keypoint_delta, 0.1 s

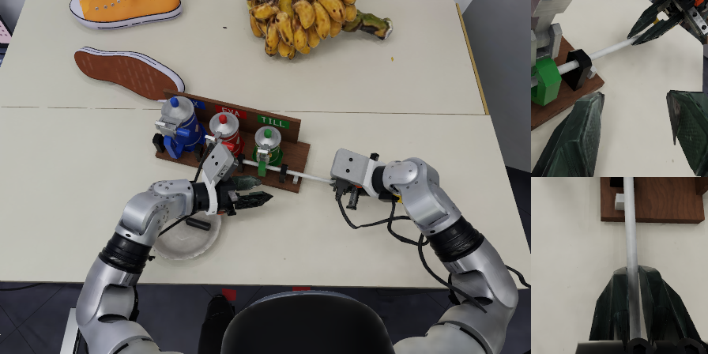R 139 620 255, -56 78 29, 29 -14 95, 8. L -4 582 225, 90 35 25, 39 -45 -80, 44. Camera 678, 0 92 39, 100 0 0

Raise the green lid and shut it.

R493502501504501501501503493 L500500500502498496498502503
